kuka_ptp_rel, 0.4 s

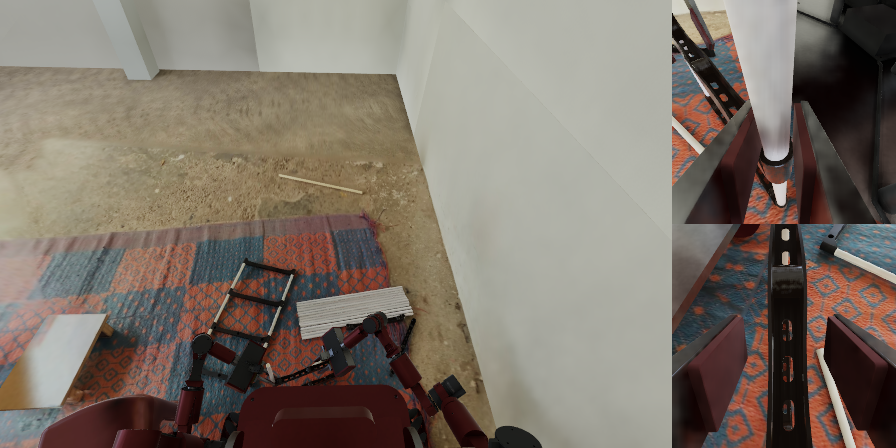R joints 136 -90 -125 -66 66 93 -70, 374 18 203, -22 63 -74, 94 33 0, 41. L joints -95 -92 96 -111 -66 114 73, 315 191 239, -30 -82 -49, -94 34 0, 16. Camera -50 1 1460, 68 -4 -73, -3 -100 3

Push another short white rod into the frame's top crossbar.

R: PTP_REL {A1 1.08, A2 0.65, A3 2.78, A4 -3.93, A5 2.23, A6 3.71, A7 4.30}
R: GRIP(38.7)
L: PTP_REL {A1 -0.09, A2 0.02, A3 0.00, A4 0.24, A5 -0.08, A6 -0.18, A7 0.33}
L: GRIP(15.1)
